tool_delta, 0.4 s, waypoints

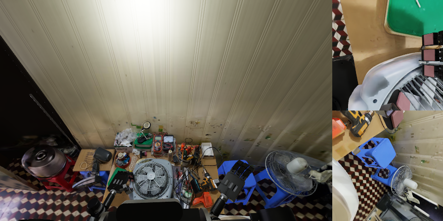R 414 1124 415, -5 37 93, 100 2 5, 117, tips -37 85 167, 68 210 227, 65 238 202, 64 257 170. L -304 1393 463, 92 32 21, 37 -59 -72, 77, tips -25 -97 159, -8 -176 184, -13 -195 156, -15 -217 130. Camera 1521, -1 73 69, 100 1 0

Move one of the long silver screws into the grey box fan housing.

Rt500500500i500500500m499500500r500500500 L504503497500500500499t501500500m500499501r499501499
